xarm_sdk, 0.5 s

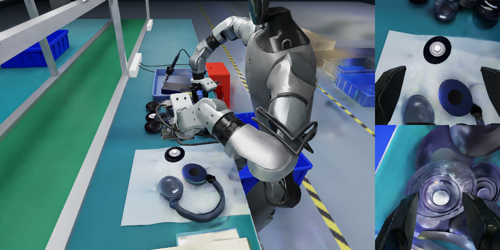R 153 -302 50, -13 15 -98, 82 57 -2, 44. L 236 60 154, 13 -67 -73, -98 -21 1, 80. Camera 227 576 555, -2 -81 -58, -100 1 1
right.set_servo_cartesian([152.8, -302.2, 49.6, -178.7, -11.1, 124.2])
right.set_gripper_position(455)
left.set_servo_cartesian([236.0, 60.2, 154.4, 179.0, -43.2, -77.2])
left.set_gripper_position(836)

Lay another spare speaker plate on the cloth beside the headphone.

right.set_servo_cartesian([153.6, -302.6, 64.1, -178.7, -11.3, 124.2])
right.set_gripper_position(0)
left.set_servo_cartesian([236.0, 64.4, 162.1, 179.3, -44.5, -77.1])
left.set_gripper_position(850)
